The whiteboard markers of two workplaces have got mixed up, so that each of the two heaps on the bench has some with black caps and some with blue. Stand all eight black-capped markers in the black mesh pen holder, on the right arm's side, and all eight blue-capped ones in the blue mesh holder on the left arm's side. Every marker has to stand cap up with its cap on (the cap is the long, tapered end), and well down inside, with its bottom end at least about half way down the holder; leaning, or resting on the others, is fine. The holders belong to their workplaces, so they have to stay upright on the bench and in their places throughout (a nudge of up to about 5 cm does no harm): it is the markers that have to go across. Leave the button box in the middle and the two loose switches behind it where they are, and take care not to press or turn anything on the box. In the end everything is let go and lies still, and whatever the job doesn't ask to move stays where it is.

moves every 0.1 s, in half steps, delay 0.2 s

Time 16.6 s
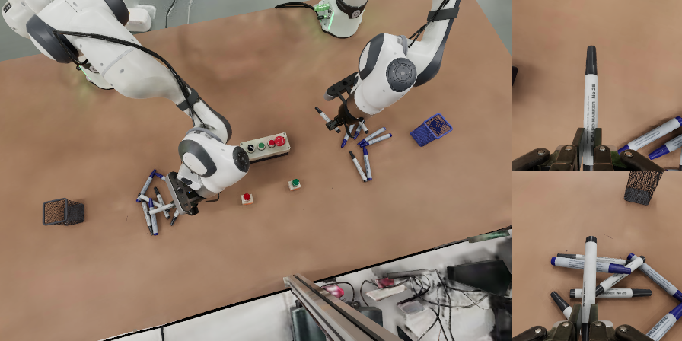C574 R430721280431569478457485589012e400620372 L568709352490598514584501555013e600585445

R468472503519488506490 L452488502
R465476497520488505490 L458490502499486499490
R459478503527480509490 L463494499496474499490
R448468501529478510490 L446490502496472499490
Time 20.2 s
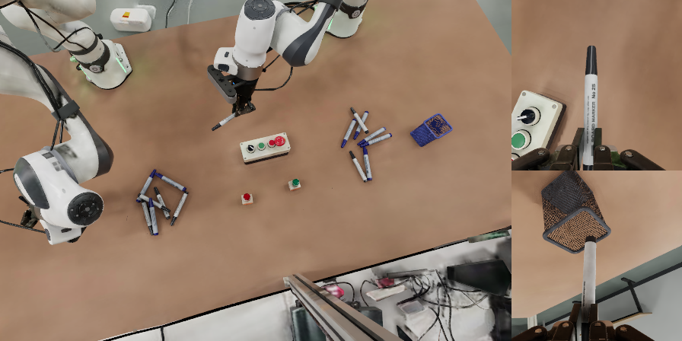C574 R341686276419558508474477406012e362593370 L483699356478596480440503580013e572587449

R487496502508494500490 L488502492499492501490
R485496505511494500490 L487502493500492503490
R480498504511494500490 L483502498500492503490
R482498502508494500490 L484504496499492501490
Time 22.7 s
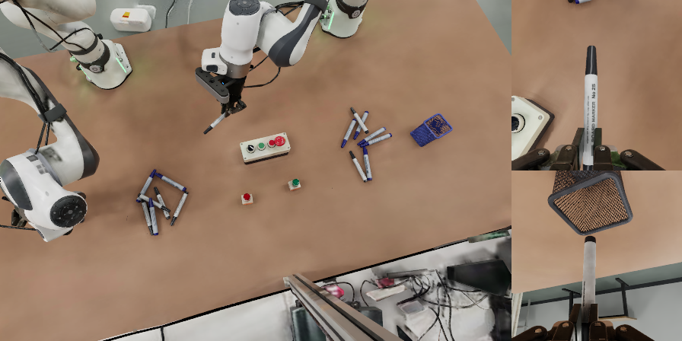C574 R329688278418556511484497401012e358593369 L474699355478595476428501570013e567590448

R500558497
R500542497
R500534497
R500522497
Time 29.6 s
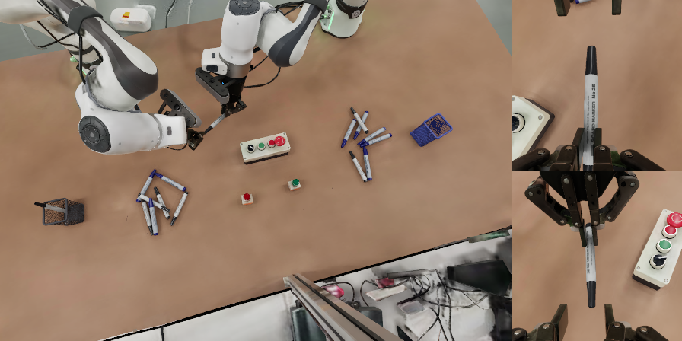C574 R457689337535584541571505429040e360581389 L474699355478595476428501570013e567590448

R512502511500498494500
R512500511500498494500
R512500508500498494500
R512500508500498494500
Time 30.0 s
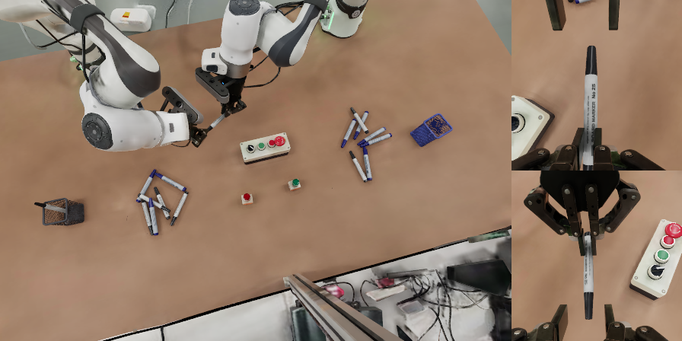C574 R460688339538583541572502430040e360580389 L474699355478595476428501570013e567590448

R506500505
hold
hold
hold
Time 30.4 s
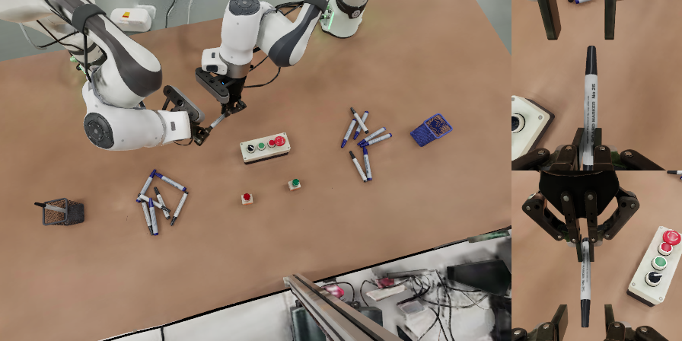C574 R461688340540582542572500431040e361580389 L474699355478595476428501570013e567590448

hold
hold
hold
hold
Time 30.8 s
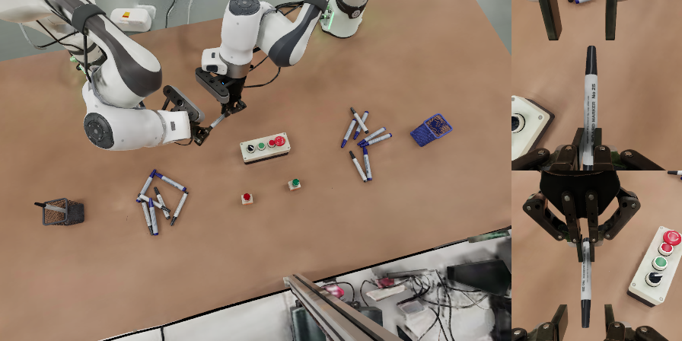C574 R461688340540581542572500431040e361581389 L474699355478595476428501570013e567590448

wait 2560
R505518513500498500500
R512534525501496499500
R511530521
R512524511
R512518508
R515526514
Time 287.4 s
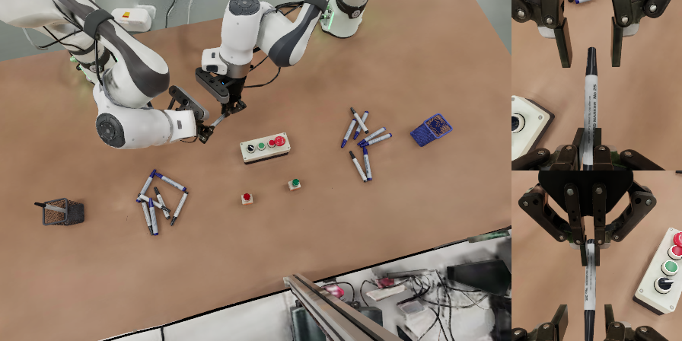C574 R463694344540581543574500432040e362581388 L475699355478595476428501570013e567590448

R513524512
R507512507
R506508505
R509510505
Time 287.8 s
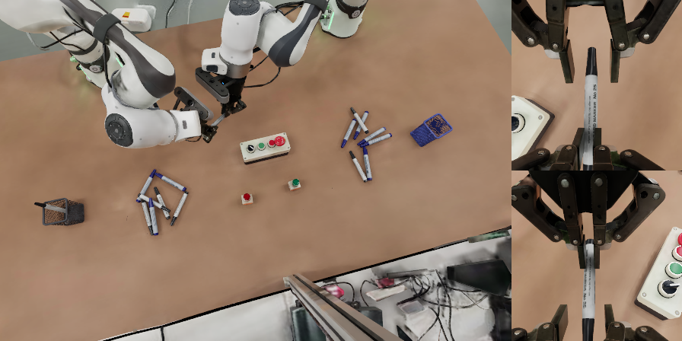C574 R465698346540581543574500432040e363582386 L475699355478595476428501570013e567590448

R509514505
R507514507
R506510505
R504506504500500500460
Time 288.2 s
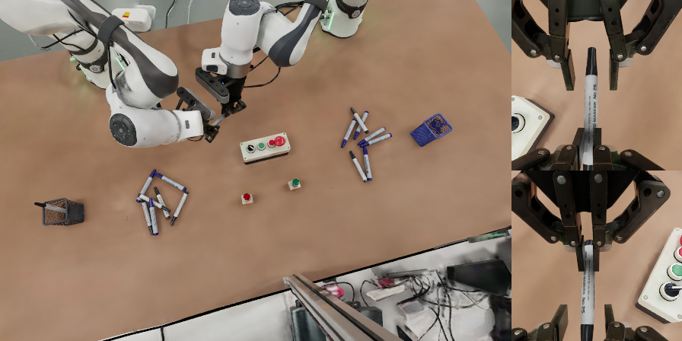C574 R466700347540581543574500432040e363583385 L475699355478595476428501570013e567590448

R504504501500500500460
R503502500500500500462
R503502500500500500472
R503500500500500500482
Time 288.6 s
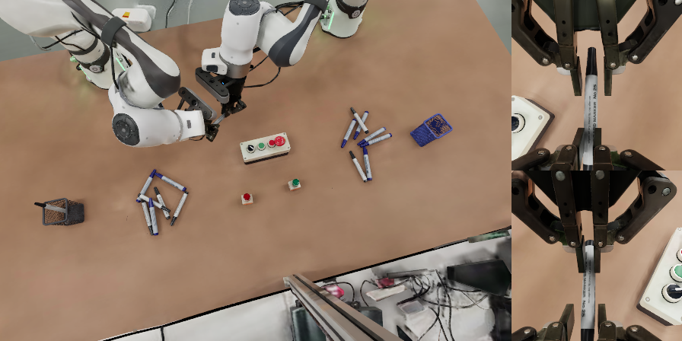C574 R467701348540581543574500433022e364583385 L475699355478595476428501570013e567590448

R501500501500500500486
R501500501500500500486
R501500501500500500486 L500500500500500500517
L501498501500500500517
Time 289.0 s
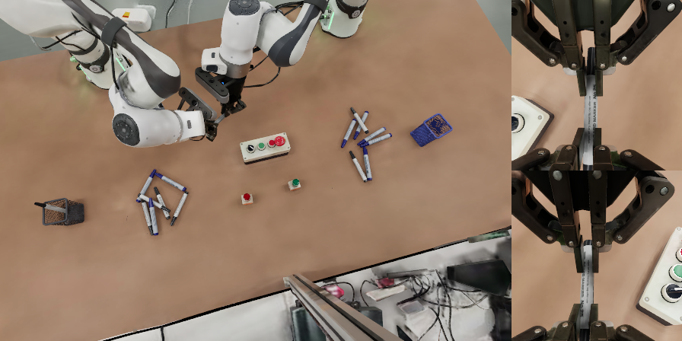C574 R467701348540581543574500432013e364583385 L474699356478595476428501570013e567590448

R477502481502502507490 L513476507500502500517
R451504462502504513490 L526454513499504499509
R442504454502504513490 L532446519500504497500
R445498462504506520490 L544474517498514493500
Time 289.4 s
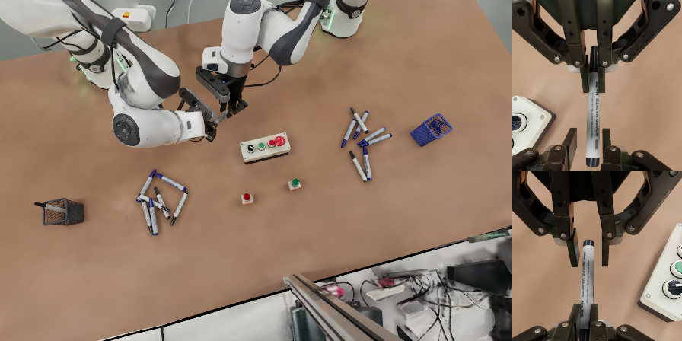C574 R464702346538582543573502432013e363584385 L476696356478594476429501570029e569589449

R445496468504508528490 L556504511497526492500
R452492472502506524490 L553512505496522493500
R451494468501506523490 L551504507496520493500
R441498467500508527490 L551504512495524490500
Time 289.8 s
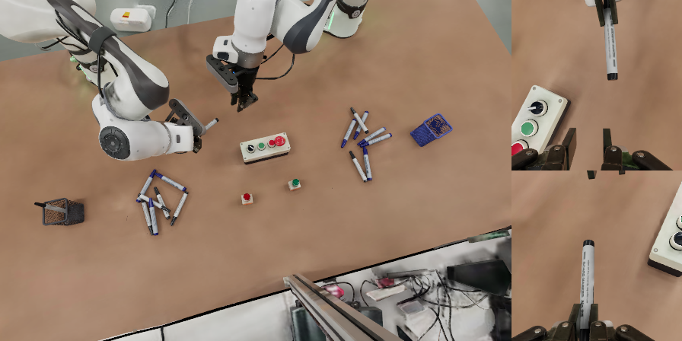C574 R452701338527586543568515428013e362584383 L486692358480595476438507578030e574583454

R451494471501506523490 L551506507497520492500
R452492472501508523490 L554506504497520492500
R442496468500510527490 L553508508497526492500
R449496469499506524490 L550508508497522492500
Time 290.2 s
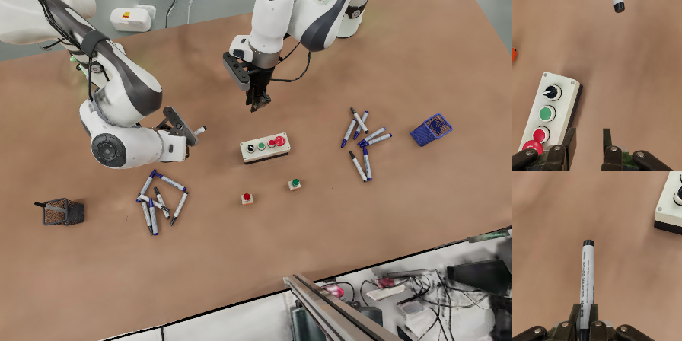C574 R442700332514589542560526425013e362584382 L497693359482596476452513587030e579580458

R451492471498508523490 L553506505496520493500
R445494468497510527490 L551510507497526492500
R449492472498508523490 L550510505498520493500
R451492471498508523490 L551508504498520493500
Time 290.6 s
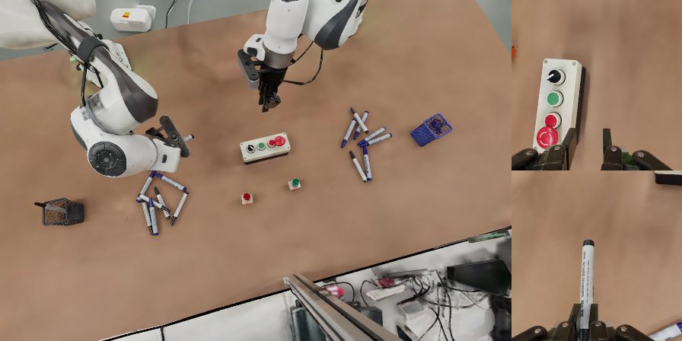C574 R431700326500591541549535420013e362585381 L508695360485596477469518593030e583578460

R444494467495508526490 L550508508497526492500
R449494472495506523490 L551508507497522492500
R449492472495508523490 L553508505497522492500
R442492468494510527490 L551510507497526492500
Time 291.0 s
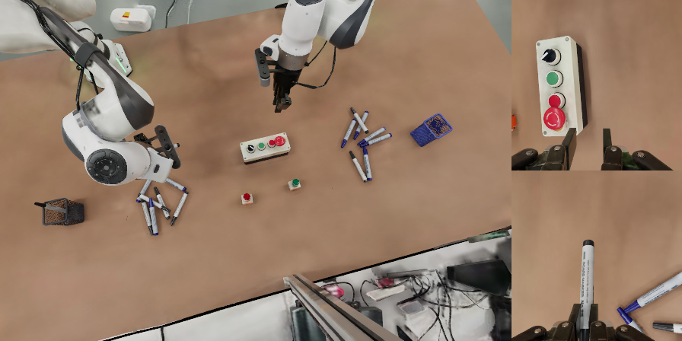C574 R419698320487591538538540417013e363587379 L520697361487597478486521597030e586577463

R451494471495508523490 L551508504498520493500
R452494472494508521490 L554508504498520493500
R442492468491508524490 L551510507498526490500
R449492472492506520490 L550510505498520493500
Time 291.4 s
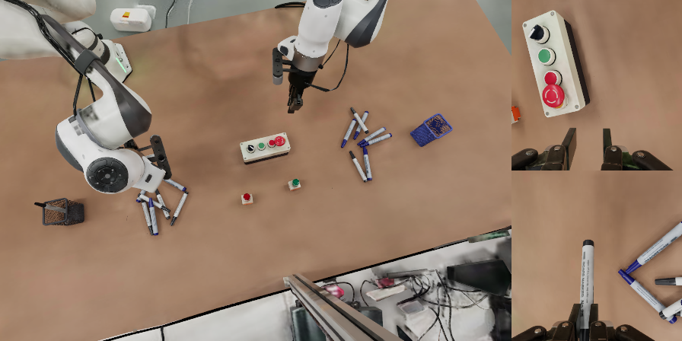C574 R409697314474590536525542413013e364588377 L531699362490597478504523597030e589575466

R451492471492508520490 L552510502498520493500
R442492471490510526490 L553510505498526490500
R449492472492506523490 L551510504498522493500
R452492472491506522490 L551508504498522493500
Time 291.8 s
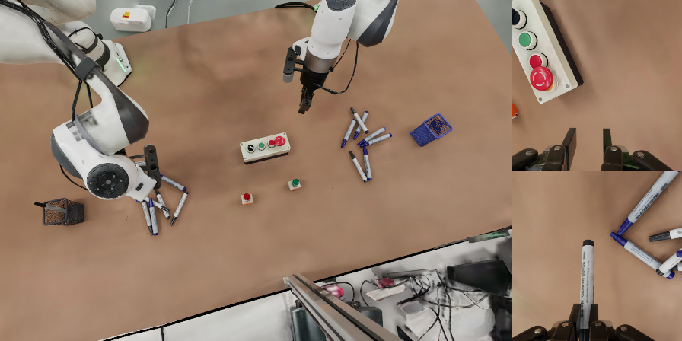C574 R397696308461586532512539409013e364589376 L541701363492597479522522595030e591575468

R442492468488508524490 L554512507500526492500
R448492474489506520490 L551510504498520493500
R449494472489506520490 L552508502498520493500
R444490470487506523490 L553512505498526490500
